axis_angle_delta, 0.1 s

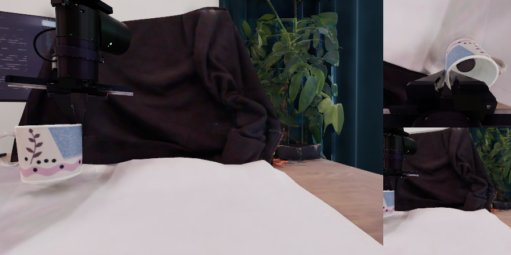R 389 -129 93, 16 11 -98, -49 87 2, 6. Camera 66 -309 105, 100 -3 -2, -3 -100 -2

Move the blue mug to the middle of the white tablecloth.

position: -3.4 -0.8 0.4; rotation: 0.41 -0.88 0.22 0.3; gripper: 0.0
